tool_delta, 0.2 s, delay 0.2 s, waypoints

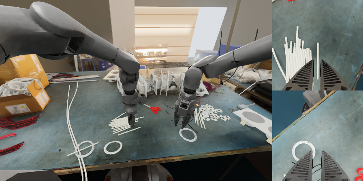R 264 520 472, 0 100 0, -85 0 53, 29. L -31 532 487, 0 100 0, 40 0 -91, 21. Base. Camera 587, 0 50 86, 100 0 0

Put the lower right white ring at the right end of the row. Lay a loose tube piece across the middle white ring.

R489494504500499497502 L500500500500501500502 B500500500
